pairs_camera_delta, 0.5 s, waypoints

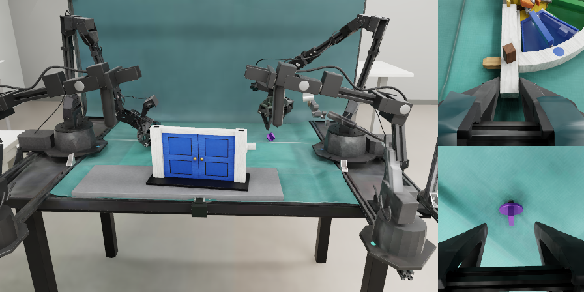R 205 -76 1370, -11 87 47, 74 -24 62, 49. L -178 -5 1288, 83 53 19, -2 37 -93, 19. Camera 477, 0 -93 -36

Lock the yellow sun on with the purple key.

R: position x=+5 y=+5 z=-6 rotation rx=+6.5 ry=-4.8 rz=+27.0 grip=-23 | L: position x=+0 y=+0 z=+0 rotation rx=+0.0 ry=+0.1 rz=+0.1 grip=-6
